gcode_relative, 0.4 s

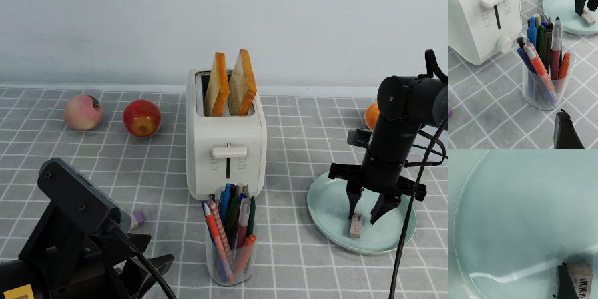R 413 -227 24, -12 3 -99, -35 -94 1, 29. L 225 92 192, 62 -55 -56, -67 -74 -1, 28. Camera 16 29 525, 74 -3 -67, -1 -100 3

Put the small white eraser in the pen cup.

T1 G91 G1 X-0.1 Y-0.5 Z-1.4 A0.0 B0.0 C0.0 S30.3
T2 G91 G1 X0.0 Y0.0 Z0.0 A0.0 B0.0 C0.0 S28.0
